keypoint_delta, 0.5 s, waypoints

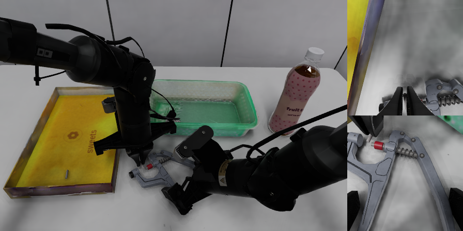R 28 430 273, -52 72 47, 68 1 74, 98. L -70 421 311, -1 100 -2, 92 2 38, 3. Camera 445, 1 68 73, 100 -1 0

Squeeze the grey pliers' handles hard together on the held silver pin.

R500500500497500496503500503 L500504500494501499502501503
